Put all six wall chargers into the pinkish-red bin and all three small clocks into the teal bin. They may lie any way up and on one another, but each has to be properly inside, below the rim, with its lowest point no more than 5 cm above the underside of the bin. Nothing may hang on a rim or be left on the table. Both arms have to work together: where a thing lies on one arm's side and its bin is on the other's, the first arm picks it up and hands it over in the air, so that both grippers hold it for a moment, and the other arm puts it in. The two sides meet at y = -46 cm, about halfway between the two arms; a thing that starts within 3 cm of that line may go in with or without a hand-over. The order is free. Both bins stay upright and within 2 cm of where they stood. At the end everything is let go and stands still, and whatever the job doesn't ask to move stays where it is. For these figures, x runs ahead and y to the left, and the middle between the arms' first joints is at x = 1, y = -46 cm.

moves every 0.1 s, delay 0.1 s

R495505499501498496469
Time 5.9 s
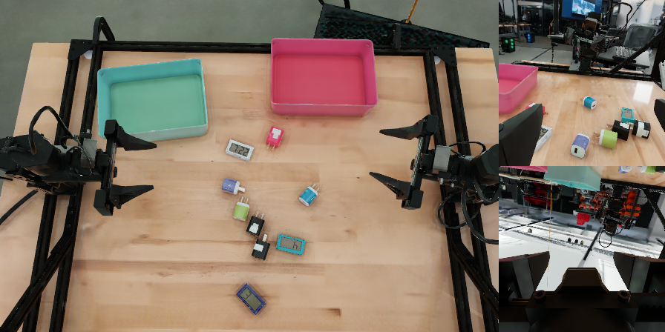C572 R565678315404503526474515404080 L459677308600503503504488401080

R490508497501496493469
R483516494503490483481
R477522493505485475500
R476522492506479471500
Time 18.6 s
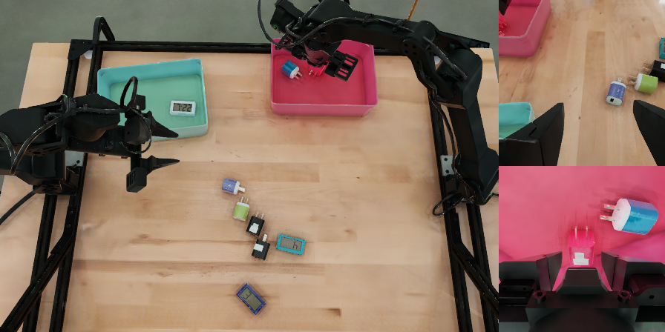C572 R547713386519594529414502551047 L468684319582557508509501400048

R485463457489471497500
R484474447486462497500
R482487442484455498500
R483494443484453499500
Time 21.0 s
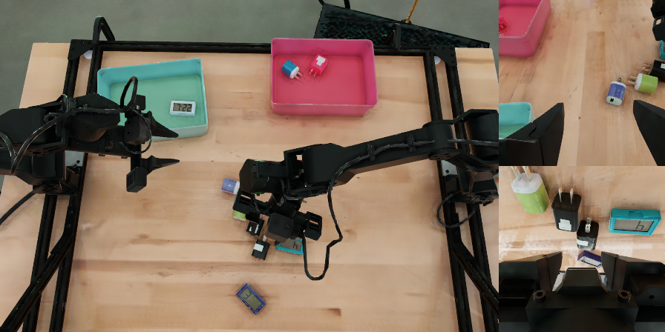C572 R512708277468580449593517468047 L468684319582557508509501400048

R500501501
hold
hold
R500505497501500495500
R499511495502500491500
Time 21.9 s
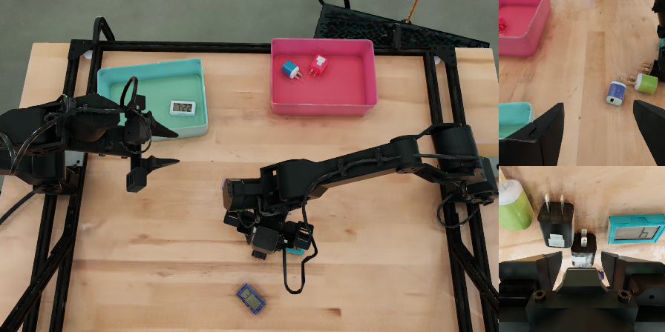C572 R511719272486587453595499470047 L468684319582557508509501400048

R498508496500500500460
R500503499500500500460
R500501501500500500465 L505504497500502502500
R500501501500500500469 L510509496500503504500
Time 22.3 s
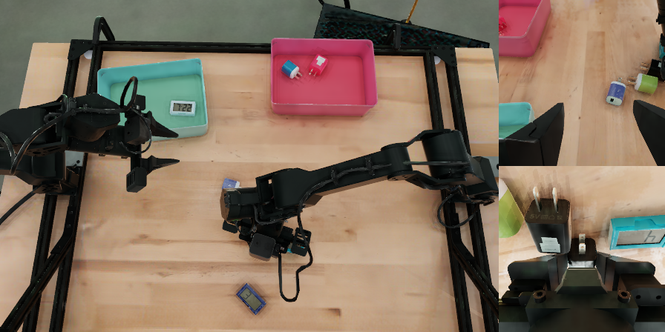C572 R510721271485587453595500469032 L468684319581558508509501400048

R500492501500500500469 L521519491502508510500
R502484501500500499469 L529527488503512516500
R506463504501507496490 L533532486503517520500
R509449508502514492490 L534534486502520522500
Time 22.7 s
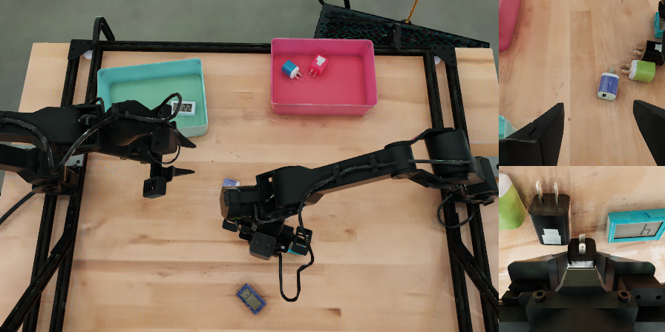C572 R511714272486588454594498467032 L479694314568573498493504400048

R516440518503523488490 L528534488501518519500
R523441526504528486490 L522533490500514515500
R528449537506534485490 L513524494500508509500
R529457543506537484490 L507516497500505505500
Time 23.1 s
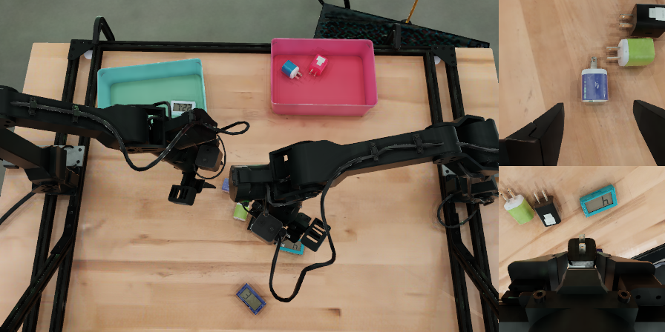C572 R519690281487593465574485434032 L488707310549586487472501404048

R529468550506539485490 L503507499
R528474554507541487490 L502502499
R527483557508543488490
R526488560508544489490
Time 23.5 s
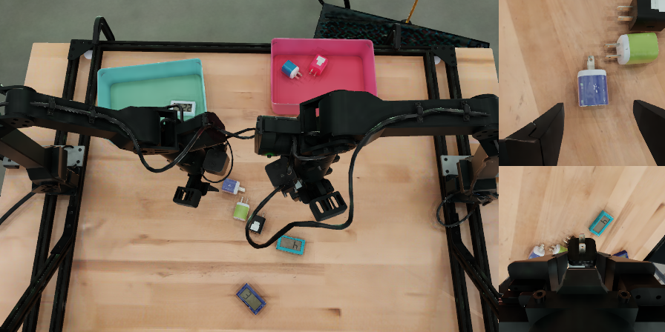C572 R531679302490598482523485404032 L488708310547587486470500405048

R524493561508545492490
R523496561509545494490
R522501562510546496490
R521504563510545498490
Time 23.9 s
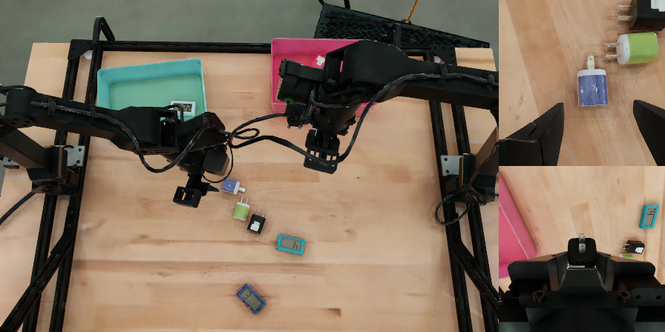C572 R540677326494600501461498408032 L488708310547587486470500405048

R518510563510544501490
R516514563510543503490
R512524560510541505490
R509532559510540506490
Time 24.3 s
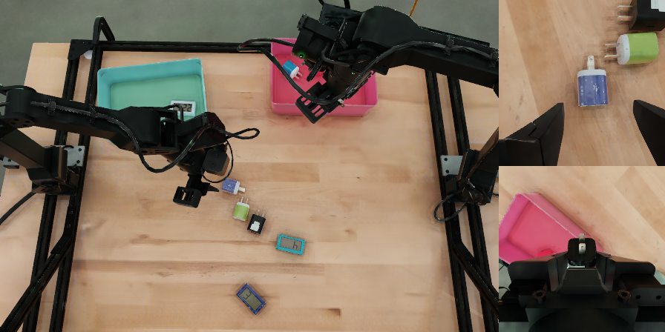C572 R547682348497599516420507441032 L488708310547587486470500405048

R502546549509536507490
R497555540509534507490
R494563526507526506490
R495565517506520506490
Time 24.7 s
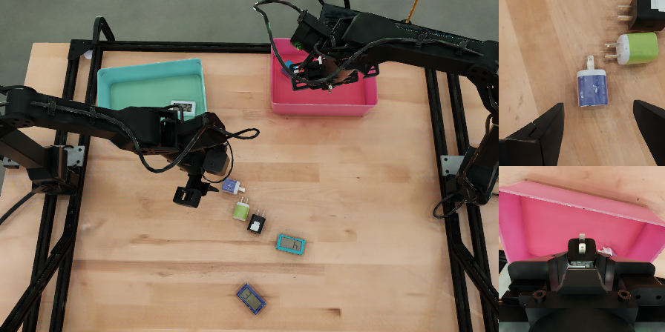C572 R548704368501595532400504492032 L488708310547587486470500405048

R497548508503509503490
R498529504501503501490
R499510501
R500503501
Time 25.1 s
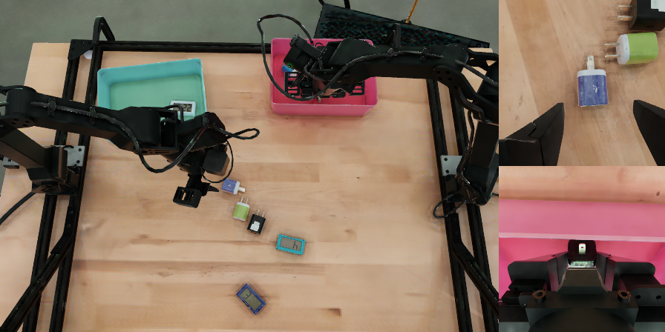C572 R547718370502594534400502499032 L488708310547587486470500405048

hold
hold
R500500500500500500517 L503506499
R500500500500500500517 L505513499
R500500500500500500515 L510523497500499500500
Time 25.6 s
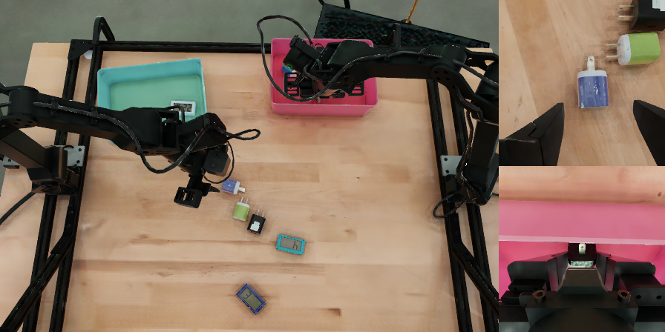C572 R547718370502594535400502499045 L489711309547587485470501405048

L514531496
R500493498 L513524496
R500486496 L508515498
R493471488499499506500 L503507500500500500460
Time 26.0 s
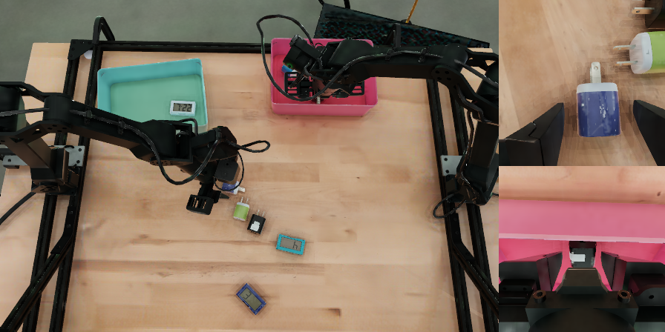C572 R547716369502594534400502499047 L494720308547587486471500404048

R489460479497499512500 L501503500500500500460
R482457471494497522506 L500501500501500500463
R479460467492496529506 L500500500500500500472
R476466465490495533500 L500491501500500500471
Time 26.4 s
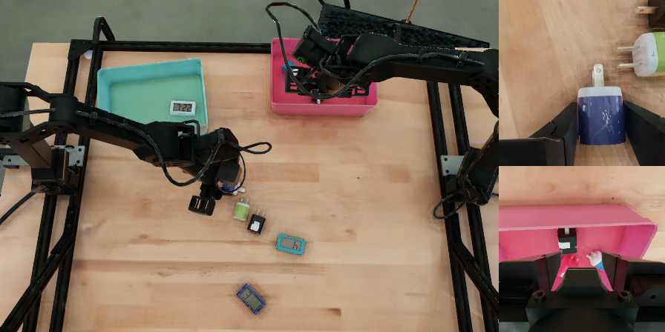C572 R540700359475593528403475497052 L494721308548587486471501404029

R474467465489494534500 L501482503500500500471
R473470464489493534500 L508465515499496490490
R472472462488493533500 L515453528498491481490
R472478465490494526500 L523452542497487471490
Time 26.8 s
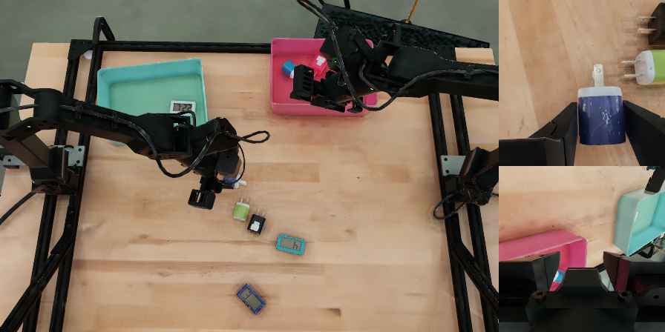C572 R529688345433573512426433497053 L497709314559580489477503403029

R473483470491495520500 L525458547495487466490
R479491481495497513500 L524467546495489469490
R485498490497499507500 L521472542496491475490
R493501497 L515484529497495485490
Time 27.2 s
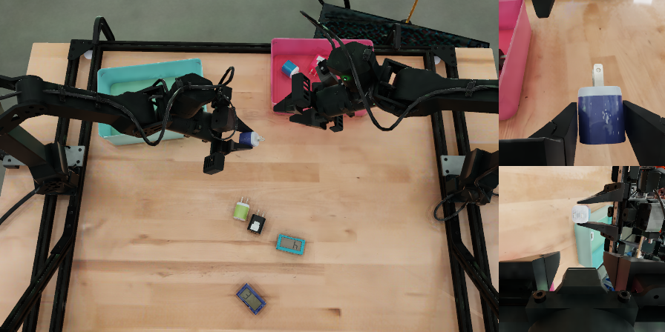C572 R520684336419559503441419501053 L507694332587549496495502400029

R498501499 L509490519498498492490
L504496507
L501498502
hold
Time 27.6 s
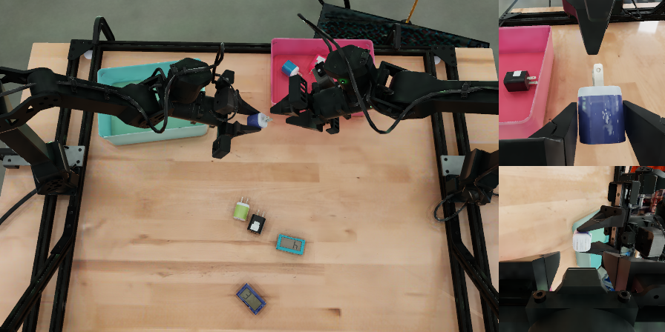C572 R519684336419558503442419501053 L510692337590543497497501400029

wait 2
R495503500
R489507501
R477514501
R469520501499499501500
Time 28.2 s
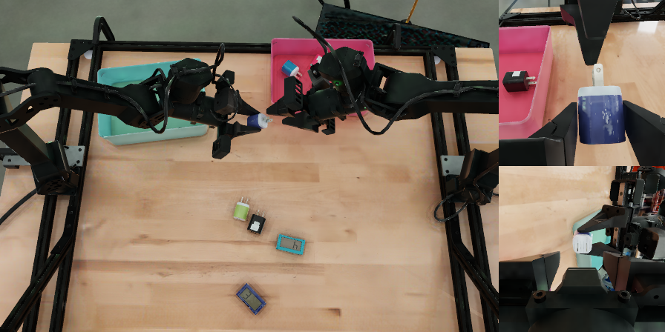C572 R515687337419559504441419501053 L510692337590543497497501400029

R474517499
R483510500
R493503500500500500460
R497500500501500500460
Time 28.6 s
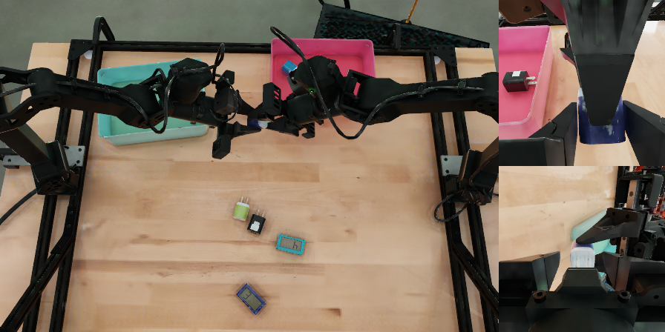C572 R507692337419558502442419501047 L510692337590543497497501400029

R500499499500500500460
R500500500500500500472
R500500501500500500472
R500499500500500500472
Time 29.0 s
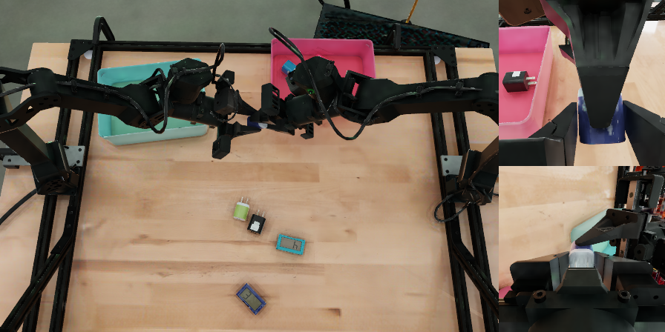C572 R507692336419558503442419501028 L510692337590543497497501400029

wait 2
L501501500500500500525
L500500500500500500525
L500501500500500500522
L500501501500500500505
hold
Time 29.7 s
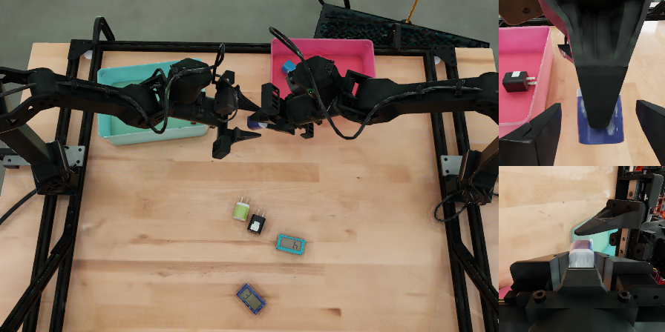C572 R507692337419558503442419501028 L510692337591542497497501400053

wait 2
R508496500 L494498497
R514491499 L487496495
R527491514500501493490 L479500476501501505500
R535490530499501487490 L475504461502502509500
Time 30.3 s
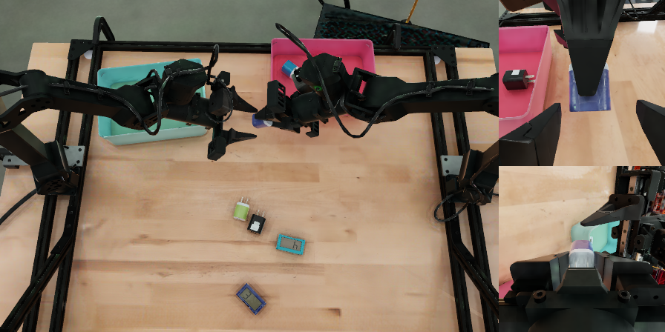C572 R512689338420560503440420502028 L505691333590544496496501400053

R535498549499503479490 L478513449503505518518
R531507560498503473490 L482517447503507525518
R525525556498504471490 L487520446504509528511
R521541548498504471490 L488524448504510528500
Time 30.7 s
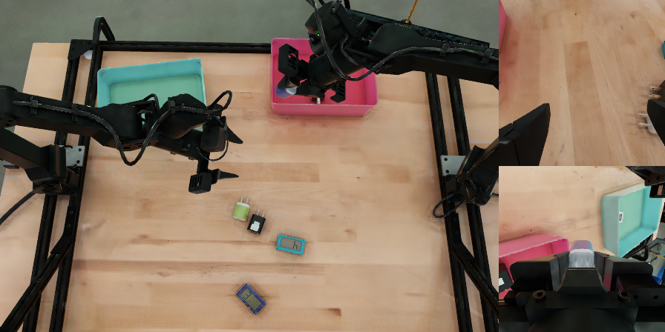C572 R526691360445583504417445507028 L497697312571570492485503401070

R511558528499504478490 L493525456503509523500
R504566513499503484490 L496527464502506519500
R499550503500501492490 L500521480501503511500
R498528501 L501515491500502505500
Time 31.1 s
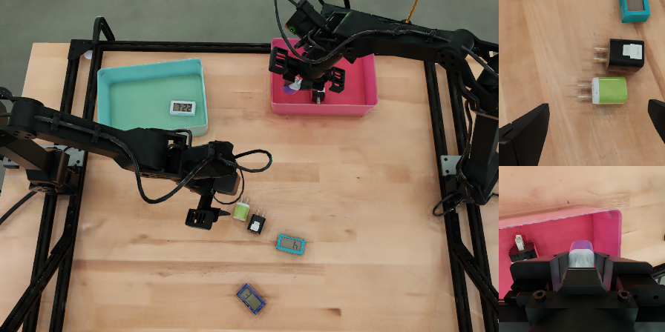C572 R529715367467594504406467511028 L495707297549586489475501403071

R499510501 L501508498
R500504499 L500502498
hold
hold
